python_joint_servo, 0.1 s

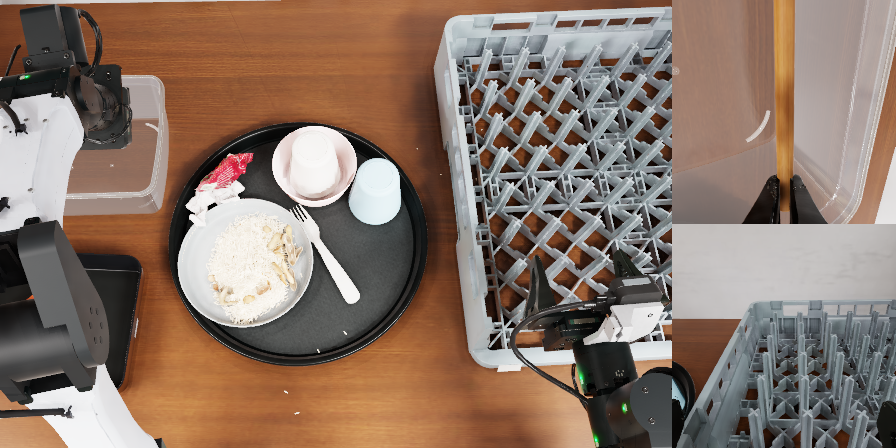R joints 0 0 1 -4 -4 2, 245 -235 182, 100 7 -6, 7 -100 -3, 94. L joints 10 116 92 -38 4 -82, 493 329 114, 48 1 -88, 88 2 48, 6. Camera 24 43 888, 36 -1 -93, -2 -100 0
right.servo_j([-0.004, 0.004, 0.014, -0.076, -0.078, 0.030])
right.gripper.move(0.094)
left.servo_j([0.178, 2.021, 1.612, -0.666, 0.064, -1.427])
left.gripper.move(0.006)

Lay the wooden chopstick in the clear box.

left.servo_j([0.171, 2.099, 1.582, -0.574, 0.068, -1.418])
left.gripper.move(0.000)
